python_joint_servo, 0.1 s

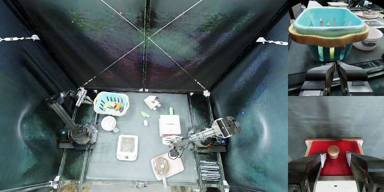R joints 17 -6 44 -25 59 -60, 6 -213 69, 37 2 -93, -3 100 1, 37. L joints 117 26 27 -45 96 150, 272 438 76, -24 -91 -33, -97 25 3, 0. Camera -208 12 1220, 44 -1 -90, 2 -100 2
right.servo_j([0.297, -0.105, 0.775, -0.428, 1.022, -1.042])
right.gripper.move(0.037)
left.servo_j([2.045, 0.461, 0.467, -0.784, 1.669, 2.626])
left.gripper.move(0.000)

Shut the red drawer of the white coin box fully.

right.servo_j([0.336, -0.136, 0.762, -0.417, 1.057, -1.042])
right.gripper.move(0.038)
